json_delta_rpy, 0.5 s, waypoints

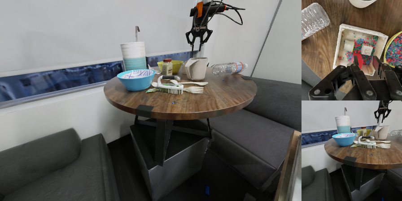R 581 -110 136, 4 -3 -100, 75 66 1, 35. Camera 184 489 168, 74 -47 -47, -57 -82 -7

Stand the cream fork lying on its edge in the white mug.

{"arm": {"position": {"x": -121.1, "y": 152.7, "z": 8.9}, "rotation": {"roll": -2.0, "pitch": -3.9, "yaw": 37.8}}}
